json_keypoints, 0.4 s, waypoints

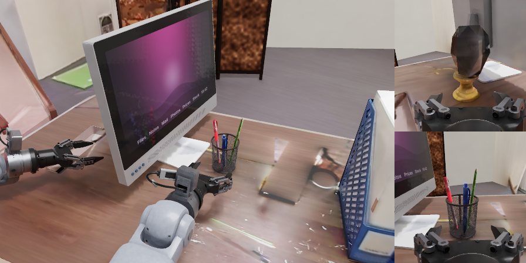R 609 -203 83, 94 23 -25, 23 -97 -1, 90. L 490 159 51, 92 -31 -24, -32 -95 0, 90. Camera 53 -554 637, 67 50 -55, 59 -80 0
{"right": {"points": [496.3, -229.5, 113.5, 596.5, -149.1, 83.5, 621.9, -255.9, 82.7]}, "left": {"points": [379.4, 196.4, 79.4, 472.5, 107.4, 50.7, 507.4, 211.5, 50.9]}}

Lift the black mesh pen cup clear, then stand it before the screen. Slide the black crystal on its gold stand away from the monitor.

{"right": {"points": [524.2, -212.6, 91.0, 625.4, -133.0, 62.1, 649.9, -240.0, 61.8]}, "left": {"points": [378.9, 196.2, 79.0, 472.1, 107.4, 50.1, 506.9, 211.5, 50.4]}}
